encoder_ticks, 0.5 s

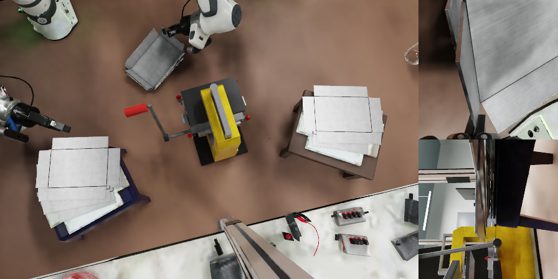R joints -12 24 -12 -138 100 88 -73, 531 -471 174, 52 85 0, 0 0 -100, 31. L joints -35 30 -28 -125 -91 147 -1, 179 -64 68, -40 -70 -59, 56 -70 45, 3. Camera 872 -43 1078, -20 5 -98, 23 97 0
1907,2325,1909,475,3181,3048,1215,31,1647,2387,1728,622,1014,3723,2042,3

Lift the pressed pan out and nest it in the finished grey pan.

1907,2325,1909,475,3181,3048,1215,31,1639,2402,1734,636,1017,3732,2052,0
